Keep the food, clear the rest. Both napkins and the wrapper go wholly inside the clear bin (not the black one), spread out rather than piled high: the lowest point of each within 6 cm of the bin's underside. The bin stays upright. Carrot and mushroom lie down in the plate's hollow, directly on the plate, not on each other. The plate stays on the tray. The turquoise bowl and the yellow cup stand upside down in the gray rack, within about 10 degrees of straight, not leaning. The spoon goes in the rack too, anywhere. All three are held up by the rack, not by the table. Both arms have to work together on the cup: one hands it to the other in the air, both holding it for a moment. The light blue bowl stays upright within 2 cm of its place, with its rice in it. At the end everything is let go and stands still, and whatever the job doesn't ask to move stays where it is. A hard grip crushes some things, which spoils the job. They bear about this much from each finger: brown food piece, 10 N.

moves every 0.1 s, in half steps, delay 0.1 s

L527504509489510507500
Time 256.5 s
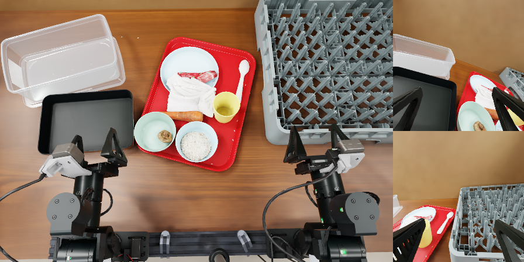C573 R565645292490501599599511510093 L443650288496510599594465507093

L555510518480518515500
L572506524474524521500
L568482525479522525500
L563470527484520524500
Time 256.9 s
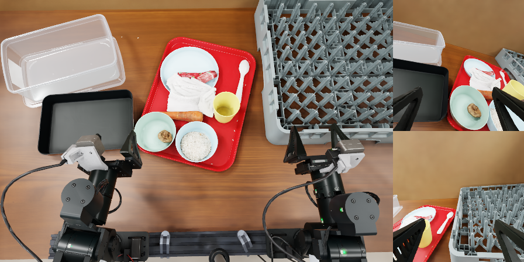C573 R565645292490501599599511510093 L455658291512529595596473497093

L564472530485520525500
L567474533484520524500
L568474535484522524500
L570476536484522522500
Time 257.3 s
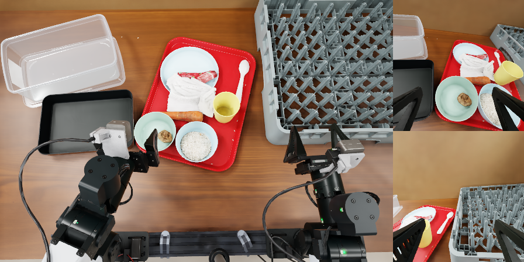C573 R565645292490501599599511510093 L468659294521546586598484485093

L573480535482524521500
L577480534482526521500
L580478537483528520500
L583478536484528518500
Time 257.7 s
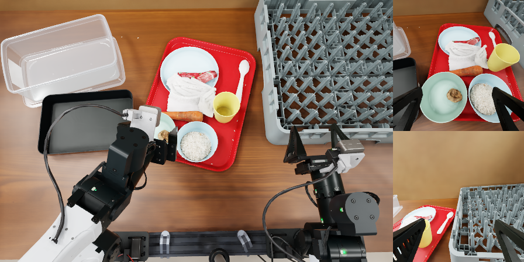C573 R565645292490501599599511510093 L479662298524564573596494473093

L587478537482530517500
L590482534480532515500
L594482536480534515500
L596484534478534514500
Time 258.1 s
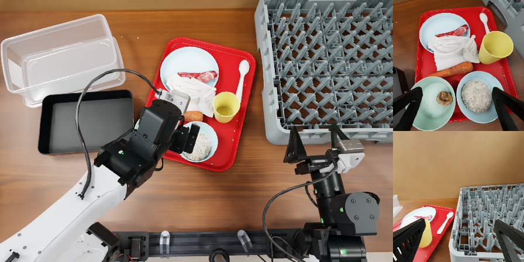C573 R565645292490501599599511510093 L491664302525578557592500460093

L598484535479534512500
L600488536479534512500
L594490534482532511500
L573488527488526504500
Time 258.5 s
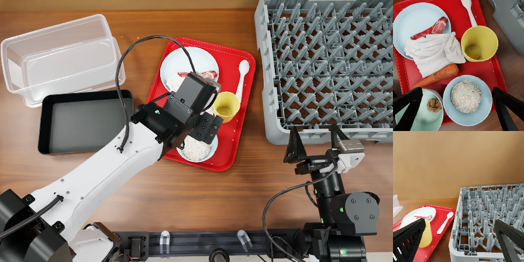C573 R565645292490501599599511510093 L504666307523589539584502446093

L558492528494518500500
L549496529499514497500
L547502529499510497500
L541504522499510497500
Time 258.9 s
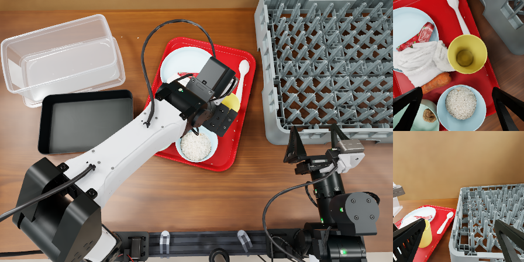C573 R565645292490501599599511510093 L510667310523591534581501441093

L538500519501508498500
L534496518501508496500
L532496517501506496500
L530496518501506498500
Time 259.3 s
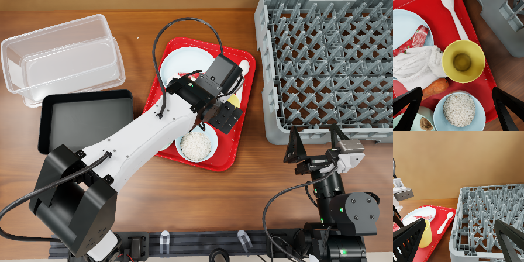C573 R565645292490501599599511510093 L513670312523592532580501439093

L530496516501506498500
L528496516501506498500
L525494513501506496500
L522490510501506496500
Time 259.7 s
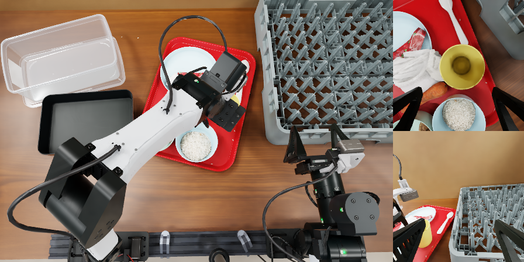C573 R565645292490501599599511510093 L515671314522592531579501439093

L518488508501504496500
L518488508502504494500
L518488508502504494500
L519490506501504496500
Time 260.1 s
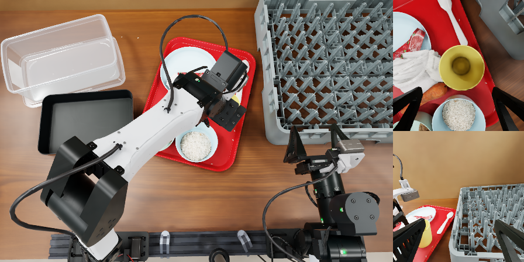C573 R565645292490501599599511510093 L516671314523592531579501438093

L515490507
L509496503
L504498499
hold
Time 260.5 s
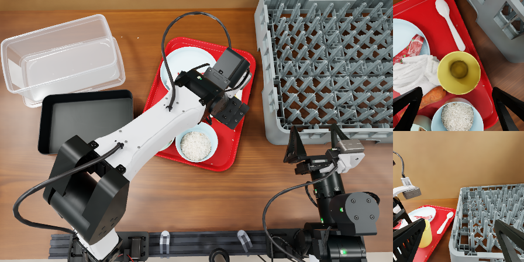C573 R565645292490501599599511510093 L517669315525592531578500437093

hold
hold
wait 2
L506518508
L511536516
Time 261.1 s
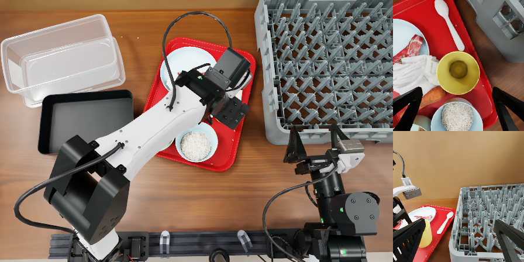C573 R565645292490501599599511510093 L518670315525592531578500437093

L518550521
L518552523
L518550523
L520546523
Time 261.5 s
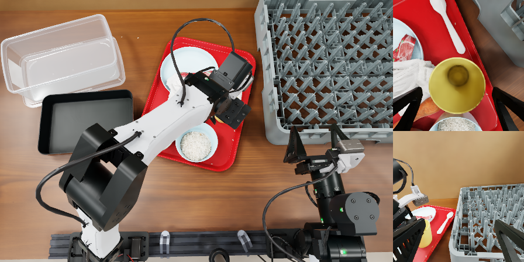C573 R565645292490501599599511510093 L521679318524592530578500437093

L513528517
L508512509
L504496508
L504492508
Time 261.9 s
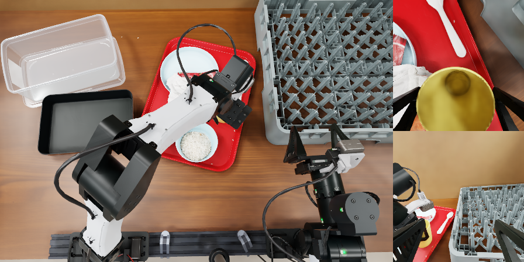C573 R565645292490501599599511510093 L522684319524593529578500437093

L504494506503500497494
L504494506503500497494
L501496503503500499488
L499496502503500499488
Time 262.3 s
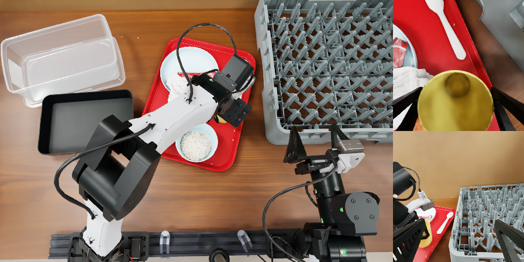C573 R565645292490501599599511510093 L522683320524592530578500437083

L499498502503500499488
L498498499500500500488
L497500497500500500488
L497500497500500500494
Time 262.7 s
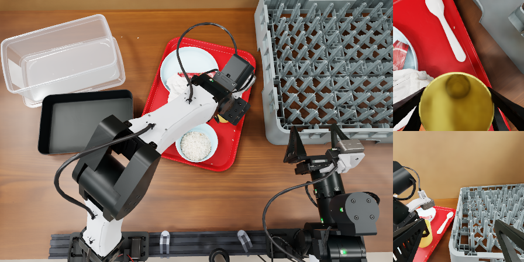C573 R565645292490501599599511510093 L523683321525592531578500437075

L497500497499500502494
L504460508499500502494
L513420517500500500504
L519396525
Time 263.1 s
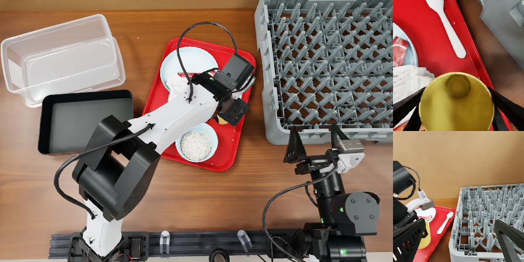C573 R565645292490501599599511510093 L522679320522593528577500437075

L521398526508498494500
L509442509
L508466509
L504482506
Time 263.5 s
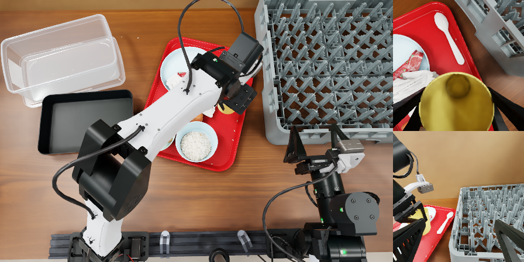C573 R565645292490501599599511510093 L524669322524592530577500437075

L504484506
L504484506
L504484506
L503488505
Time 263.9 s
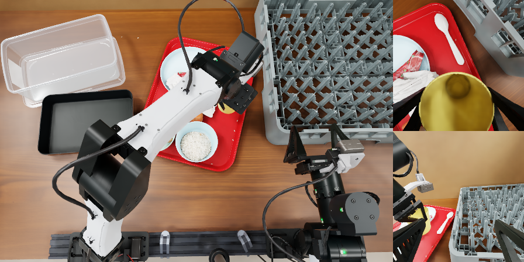C573 R565645292490501599599511510093 L524668322524592530577500437075

L501492503
hold
hold
R490498511492492512500 L493490502495494484500
R478496520482484523500 L486482504491490470500
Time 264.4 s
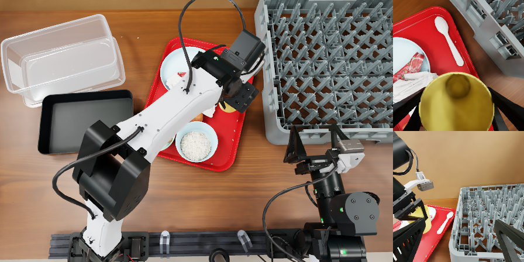C573 R565645292489502599599512511093 L525667323525592531578500437075

R468490527476476534500 L480476502486486460500
R463466528482474540500 L469472498482482454500
R459454528485472544500 L474468496480482451500
R457458528483470545500 L479470489477484448500
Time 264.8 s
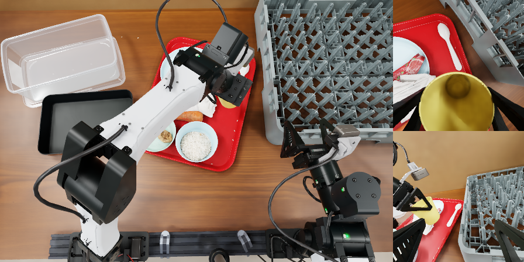C573 R561648297478516596594529517093 L522663326541586530581481445075

R457460528480470546500 L482474485477486448500
R455458527480470546500 L480474485475486447500
R454456529480470546500 L480474485475488447500
R456454530480470546500 L480472485475488447500
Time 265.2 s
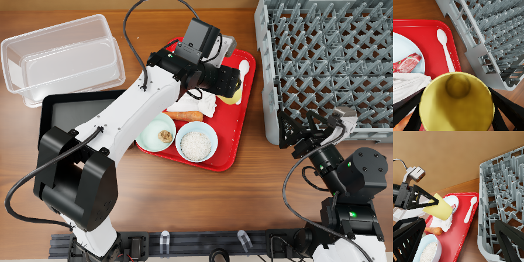C573 R555648302461524589583552522093 L519659327559575529578456455075

R459456528480470546500 L480470483475488447500
R459458528481470544500 L479470480475488447500
R457456528481470544500 L479470482475488447500
R459456528481470544500 L477470482473488447500
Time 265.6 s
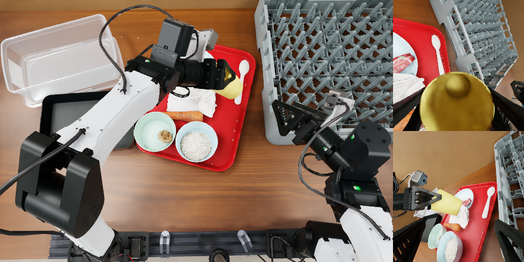C573 R549647307444527578566571522093 L516655329574560531567435465075

R461458529478470546500 L477472480473488449500
R461460527477470545500 L475474479471488448500
R461460527475470544500 L475474479471490448500
R463460528475470544500 L473476478469490447500
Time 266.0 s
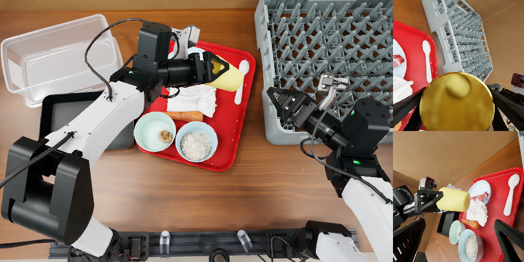C573 R543645312429523567546587519093 L513649330584541535550417475075

R461462527475470544500 L473478478468490449500
R460466525473470544500 L472480476466490451500
R460470518471470541500 L473484478467490453500
R458474513473472537500 L473488480468492458500
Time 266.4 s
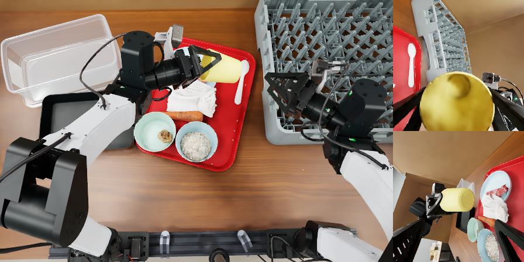C573 R539642318418515555526596512093 L509644331590520540528405483075

R461478508477474532500 L477494482468494464500
R473480504482482521500 L480506483472498478500
R478484503484486518500 L484512484476498484500
R477480505489486515500 L484510486482498484500
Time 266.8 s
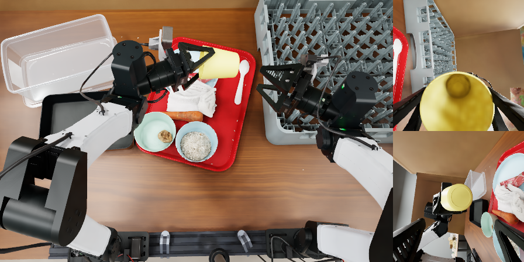C573 R535641318412509547512599505093 L508641330590510542514401493075

R476482509488486517500 L482508490485496482500
R478484509488486517500 L480514491482496484500
R478486509486486516500 L479520493480496485500
R480488508487488515500 L481526494481496487500
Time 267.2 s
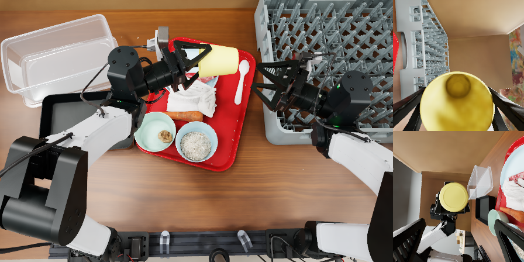C573 R532640320409504542505600501093 L506637330590502543504400495075

R485488506491492509500 L485530495484496492500
R490486505494494506500 L489536496484498497500
R494486504 L488538498487498500500
R494486504 L488536498491498501500
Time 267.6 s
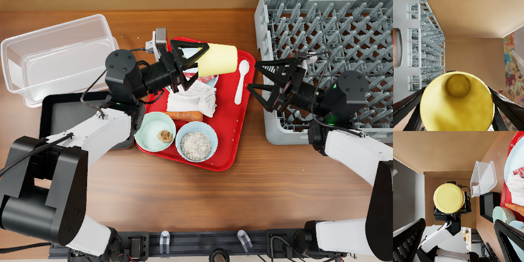C573 R531641320408502540501600496093 L506636330590500544500400498075

R494486506 L488536498491498501500
R494486506 L490532499493498502500
R494488504 L494518498
R497494501 L498506499
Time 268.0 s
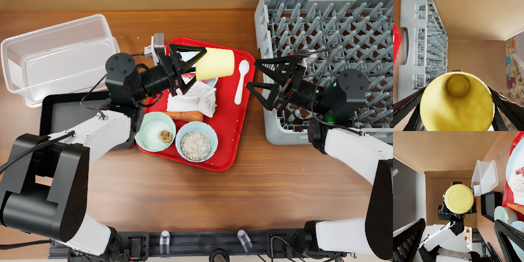C573 R530639320408501539500600497093 L505640329589502545501400502075

hold
hold
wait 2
R478500514
R462502525
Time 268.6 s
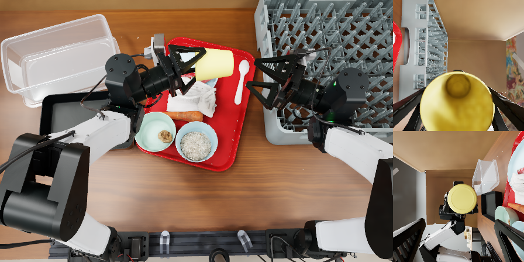C573 R529639320407501537500600497093 L505640330589502545501400502075

R454504529
R466506533500506500500
R475504530501508498500
R481502525501510498500
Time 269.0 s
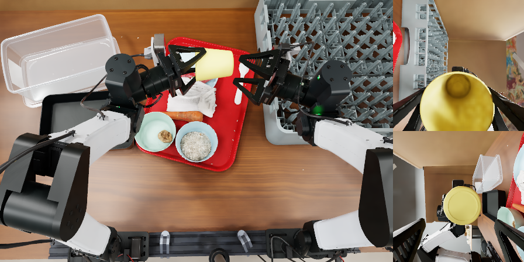C573 R521639323406501534500600497093 L505640330589502545501400502075

R484500522501508498500
R487504519501508498500
R489506520501508498500
R488508517501508498500
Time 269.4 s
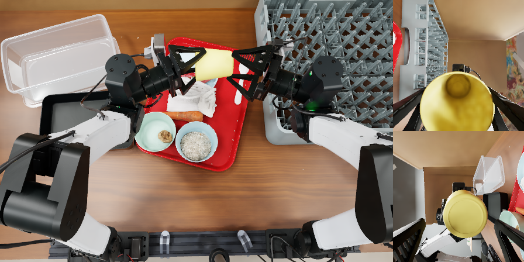C573 R518639325406501535500600497093 L505641330589502545501400502075

R488506517501508498500
R492506516501506498500
R497504514501506498500
R503506511501506498500
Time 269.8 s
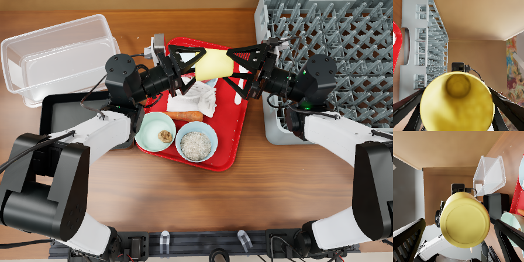C573 R515639326406501535500600497093 L505641330589502545501400502075

R503506509501506498494
R504506508501506498494
R504506508501506498488
R503504505500506500488
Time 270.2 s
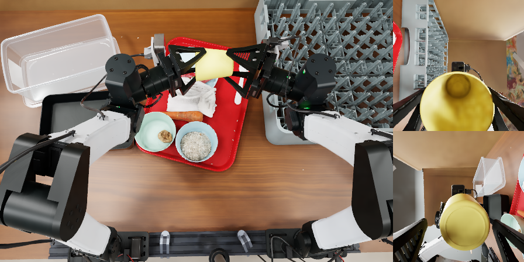C573 R516639327407501536500600497083 L505641330589502545501400502075

R501504503500504500488
R502504501498502499488
R500504500498500499488
R501502498500500500488
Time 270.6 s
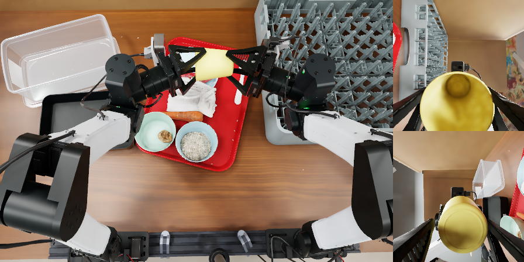C573 R516640328407502538501600496064 L505640330589501545501400501075

R501498498502500501488
R501496498502500501488
R501496498502500501494
R501496498502500501494
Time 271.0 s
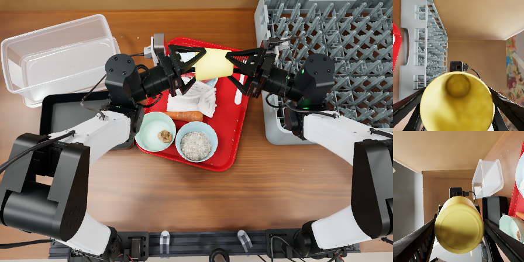C573 R516640328407502538501600496060 L504640330589501545501400501075

R501498498502500501494
R501498498500500500504
hold
hold
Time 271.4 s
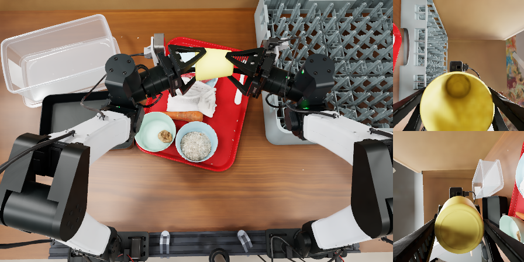C573 R516640328407502538501600496060 L504640330589502545501400501075

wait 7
R501496498
R501496498
R501496498 L501500498500500500518
R501496498 L501500498500500500518
R501496498 L500496500501500498511
L500494500
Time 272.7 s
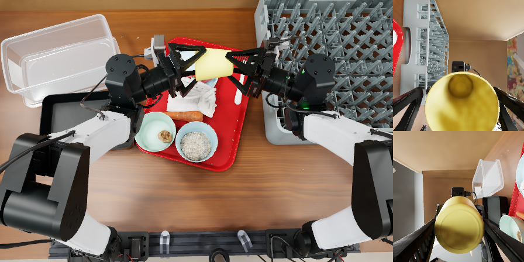C573 R516640327407502538501600497060 L504641329589502545501400503092

L500494500
L500496500
hold
hold
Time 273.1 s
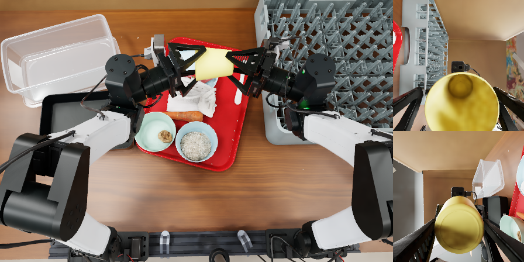C573 R516640327407502538501600497060 L504640329589502545501400502092

R531504502497504491500
R559506505492508480500
R580494506498510474500
R586482520507512466500 L496502501503502518500
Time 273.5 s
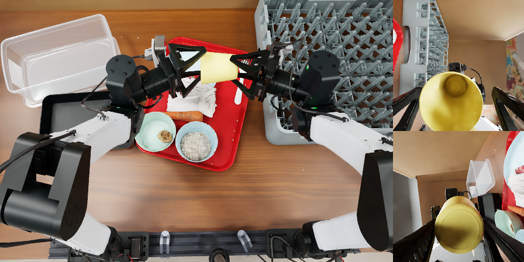C573 R523644326410515541508598482060 L505642329590502544501400504093

R582478532513510460500 L492506497506506534500
R575468540519508456500 L489490496521510543500
R575466546523508451500 L489452501542516546500
R578472549519510449500 L492450504547518547494
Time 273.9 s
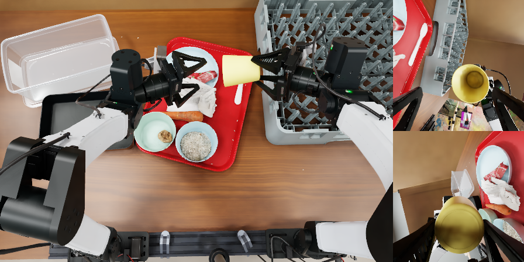C573 R536646328418538543526592470060 L503653327588527538522404519093

R580478552515510448500 L494460504547518549494
R583488555509512448500 L499478508544518551488
R585502556503514448500 L504486512541516554488
R587516556496516448500 L512492515539516553492
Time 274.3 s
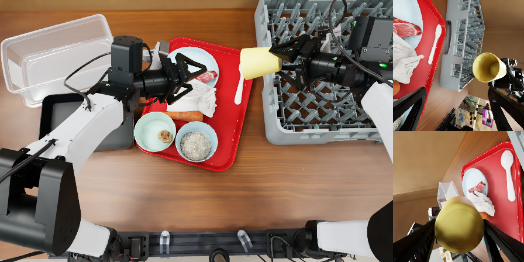C573 R547642333433557548547582468060 L501655325582547532546412509077

R589520555492516449500 L515504513537516554500
R592518554492518449500 L512516515530516556500
R594518554490518448500 L509528516525514559500
R595520551487520449500 L509534518523514558500
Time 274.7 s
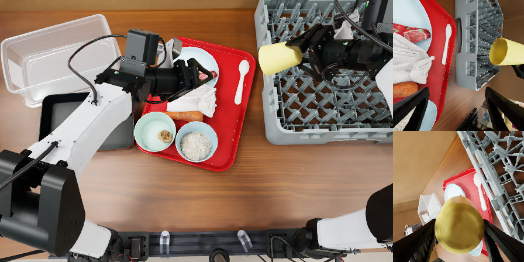C573 R560644337454575547563565458060 L504658324571565529568427497075

R595522551487520449500 L508534515521514558500
R597522549486520449500 L505534516521512558500
R598522548486522449500 L503532516520512559500
R599522546486522449500 L503532516518512559500
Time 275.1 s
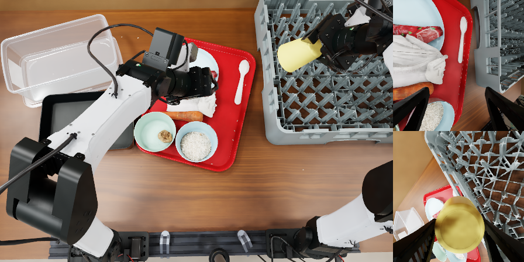C573 R572645343478587544573544448060 L506666323553581527585448489075

R599522544484522448500 L503532516518512559500
R598522541483522450500 L501530517516512558500
R588522540484520453500 L499524515516510554500
R572520530487518462500 L496514518515508543500
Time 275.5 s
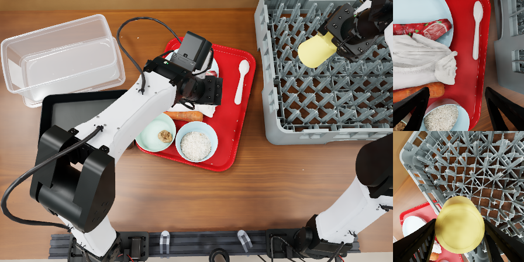C573 R585646347504593537576522439060 L508673322531592526594473481075

R553530524491514470500 L496506518514506534500
R538536519491512476500 L496502518511506529500
R528542518492510480500 L499500515511506525500
R521544520493508483500 L501500511509506522500
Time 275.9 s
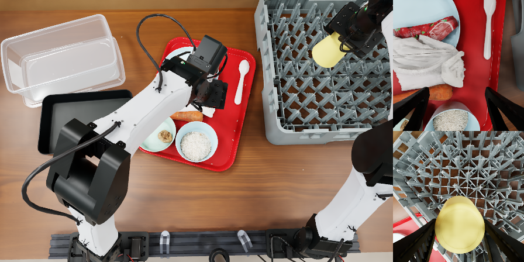C573 R592648348518593533575509434060 L507676323519594528597487477075

R513544517494508485500 L501498509508504520500
R511546512491508489500 L503496509507504517500
R508554507489508490500 L503496509508504515500
R510556508489508490500 L503496509508504515500
